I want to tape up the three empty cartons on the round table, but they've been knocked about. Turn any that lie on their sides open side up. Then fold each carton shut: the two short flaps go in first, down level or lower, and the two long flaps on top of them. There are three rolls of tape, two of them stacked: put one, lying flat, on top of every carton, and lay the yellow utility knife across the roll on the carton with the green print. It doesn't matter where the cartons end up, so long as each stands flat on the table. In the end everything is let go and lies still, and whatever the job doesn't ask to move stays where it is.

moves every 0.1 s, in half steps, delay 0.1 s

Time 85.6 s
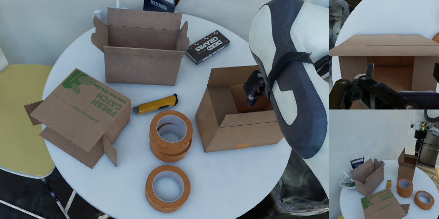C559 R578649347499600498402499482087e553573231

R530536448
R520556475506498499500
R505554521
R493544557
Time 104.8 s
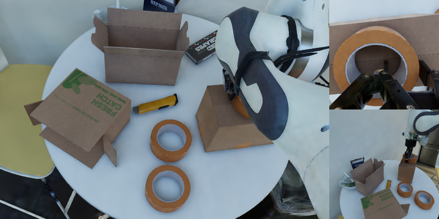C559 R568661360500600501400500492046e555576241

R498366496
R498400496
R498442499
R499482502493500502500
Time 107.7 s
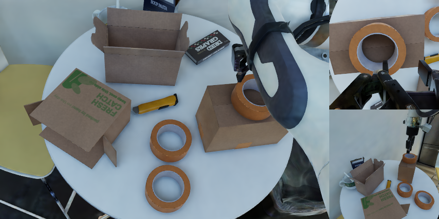C559 R567642361500600500400500491053e554576241

R444520588516506502530
R440524600518506503522
R442524606518506503513
R444522610518508503505
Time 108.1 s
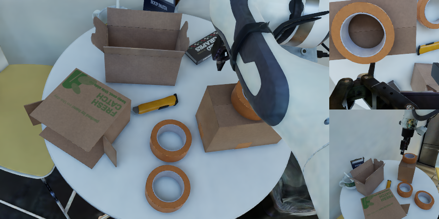C559 R558645370499600508400500490087e554577245

R445520613518508503500
R448518613517508500500
R448518613517508500500
R446518614517508500500
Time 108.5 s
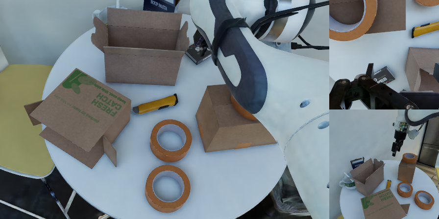C559 R551647380498599515400499491087e553580250

R446518614519508501500
R448520616519508501500
R448520616519508501500
R450520610516508502500
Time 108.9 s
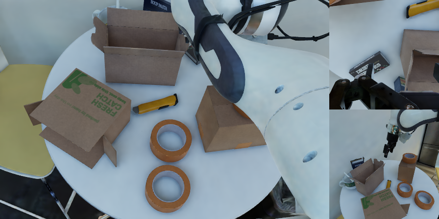C559 R543649392498597522400500492087e552583257

R462516589513508502500
R467514582512508501500
R473510574512508501500
R475508571512506501500
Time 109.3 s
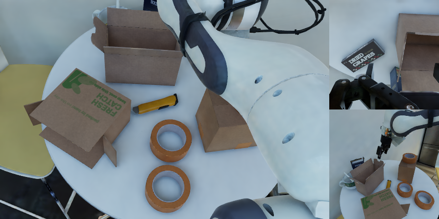C559 R537651401498596527400500493087e551588264

R477510565510506503500
R481510560510506503500
R483510554508506503500
R485510551508506503500
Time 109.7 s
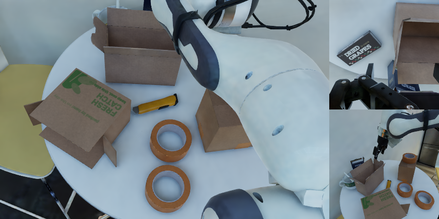C559 R533652407498595531400500493087e550590267

R485510548508508503500
R486510547507508500500
R487510545507506500500
R491508540506506502500
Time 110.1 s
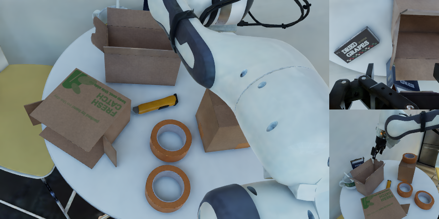C559 R532652410498595532400500493087e550592269

R494508535506506502500
R498508533506506502500
R499508529504506501500
R499508529504506501500
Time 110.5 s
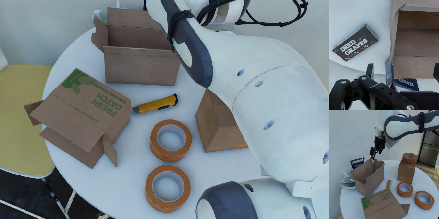C559 R531652411498594533400500493087e549593270

R497508528504506501500
R497508525503506502500
R497506518
R497502510
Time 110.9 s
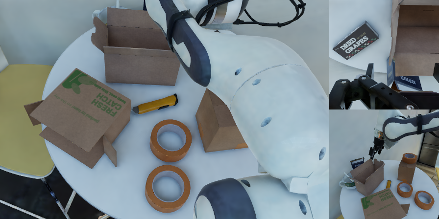C559 R531653413498594534400500496087e549594272

R499498504
R500496497
R501496496
R502498494
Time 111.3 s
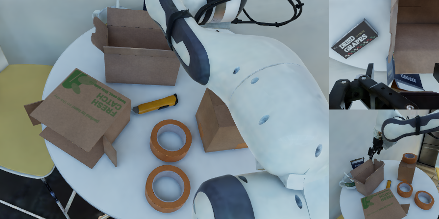C559 R531654415498594535400499497087e549596273

R502500494
R502500494
R502500494
R502500494
R502500494
R502500494
R502500494
R502500494
R502500494
R502500494
R500500493
R500500493
R498530493
R492560494
R491574499
R470560503
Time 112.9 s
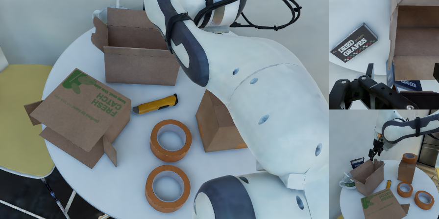C559 R530658413498594533400499496087e549595273

R451540506
R436518510
R429506513507500500500
R432510515507500500500
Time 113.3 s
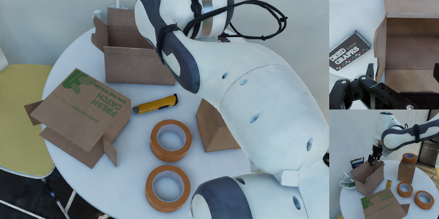C559 R524664411498595532400500496087e548595273

R438516517506502499500
R444530519
R448540521
R459548522506502502500
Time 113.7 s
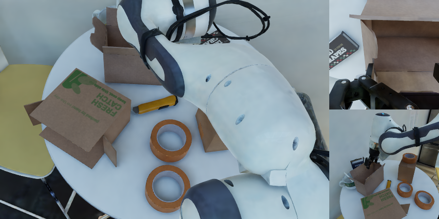C559 R516665410499595532400500495087e545596273

R468552524506502502500
R482548524506502502500
R491540523
R494534522
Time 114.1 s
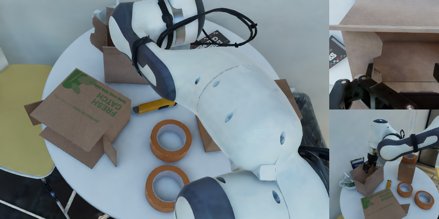C559 R511672411498595532400500495087e544597275

R495532521
R485486521507502500500
R475444521510502500500
R464408519512502501500
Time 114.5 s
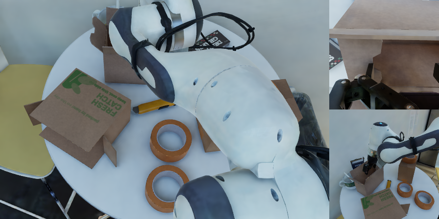C559 R511673411498594533400499495087e544598275

R459382515513502499500
R471410509508502499500
R483446507
R494482508
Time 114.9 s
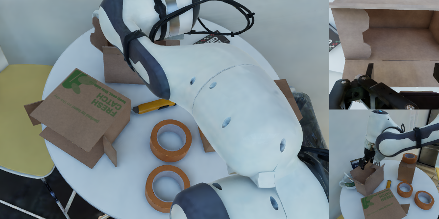C559 R506659412497592538400499495087e542596272

R499500512
R501504513
R501504513
R498504513
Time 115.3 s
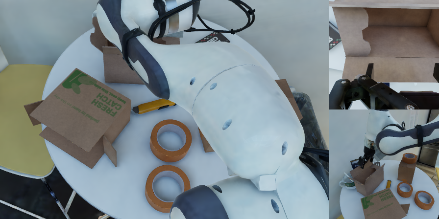C559 R505657411498592538400499495087e542595272

R498502513
R496502512
R497500508
R499500504
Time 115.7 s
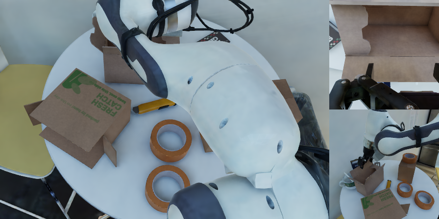C559 R505658413498592538400500496087e541596273

hold
hold
hold
hold
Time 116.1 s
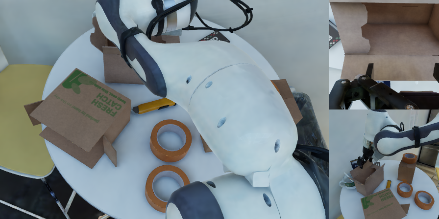C559 R505658413498592539400500496087e541597273

hold
R471498496
R439498495503500500500
R424498496
R410498499504502501500
R408498500506502502500
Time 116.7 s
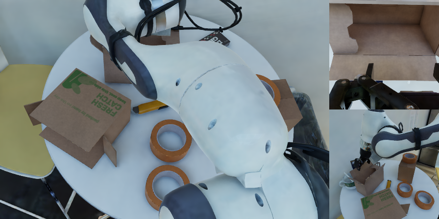C559 R497657412498592539400500496087e538597273

R418498504506502502500
R419502506507502500500
R416504506507502500500
R423504508
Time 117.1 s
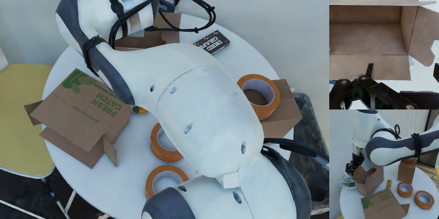C559 R482657411499591542400500497087e533600274

R450534508
R479562509
R499562512
R521560513
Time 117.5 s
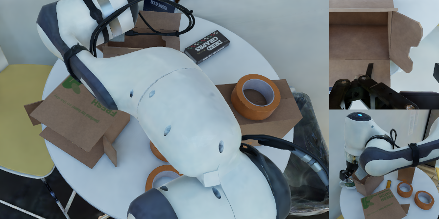C559 R476662411499591542400501497087e529603276

R535552510
R546530504
R552508500
R547482497
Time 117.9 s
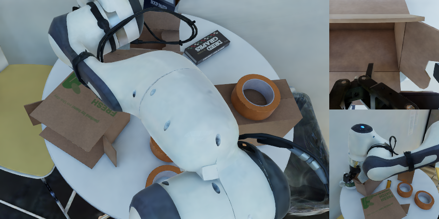C559 R480670413500591543400501499087e530604277

R539462491503496502500
R537458487503494502500
R537460483500494503500
R550480479500494503500
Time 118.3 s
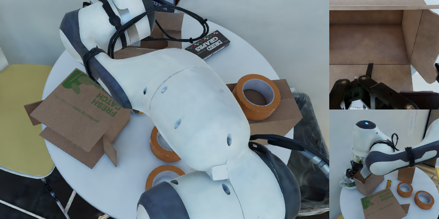C559 R487665415501589545400501500087e533602276

R558498478498494503500
R562518479498492503500
R561530480498492506500
R547544480500492507500
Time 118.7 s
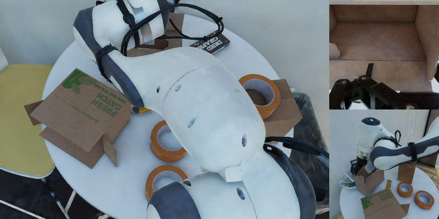C559 R495665416503590544400503501087e536600275

R534552478500492507500
R515546476500492507500
R503534475500492507500
R496524478500494507500
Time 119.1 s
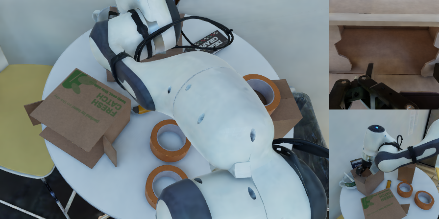C559 R501673416502590544400502500087e538599275

R496520482500494507500
R503478482504494505500
R508436486508494506500
R514396488511494505500
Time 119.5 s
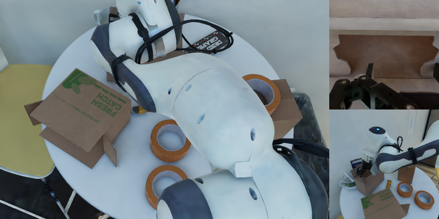C559 R501672416502589545400502500087e539598274

R519366487514494505500
R515396483508494506500
R508440479502494504500
R501482478498494503500
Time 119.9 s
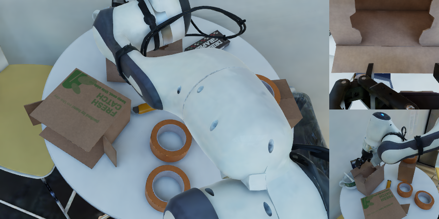C559 R503656417501586551400501500087e540594271

R497504480496494505500
R497508480496494505500
R496506482496494505500
R499502484498494503500
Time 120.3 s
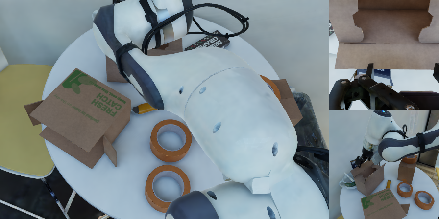C559 R504655416500586551400501499087e540593270

R498496489
R499494492
R498494496
hold
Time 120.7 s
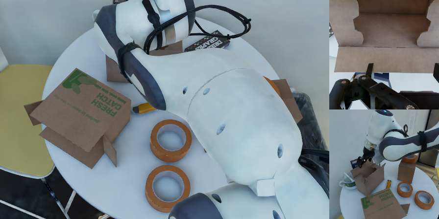C559 R504655414499587550400500497087e541592269

hold
R499502504
R499502504
R499502504
